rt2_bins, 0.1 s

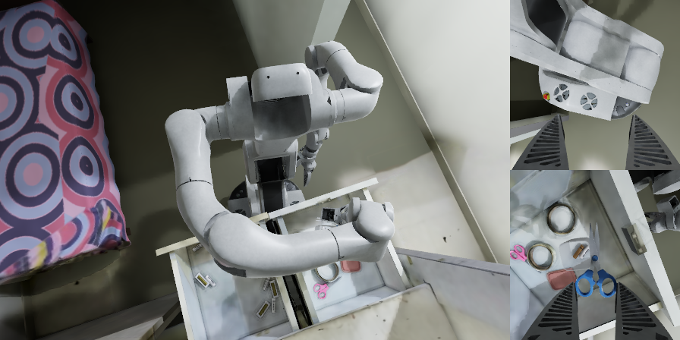R 57 218 190, 7 21 -97, -95 33 0, 70. L -214 184 -268, 37 -15 -92, -90 -31 -31, 119. Base. Camera 20 -102 1055, -23 3 -97, 14 99 0

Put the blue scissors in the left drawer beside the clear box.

0 125 135 120 128 127 133 193 128 128 128 128 128 128 3 128 128 128
